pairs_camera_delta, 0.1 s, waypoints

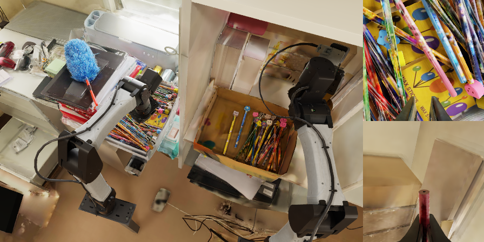R 456 -164 688, 77 -52 37, 63 52 -58, 6. L -139 -22 917, -3 28 96, 70 -68 22, 15. Camera 962, 2 -51 -86

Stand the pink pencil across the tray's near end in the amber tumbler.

R: position x=+13 y=+13 z=+8 rotation rx=+3.5 ry=+1.0 rz=-0.6 grip=-6 | L: position x=-17 y=+9 z=+2 rotation rx=-3.3 ry=-5.4 rz=-1.5 grip=-1
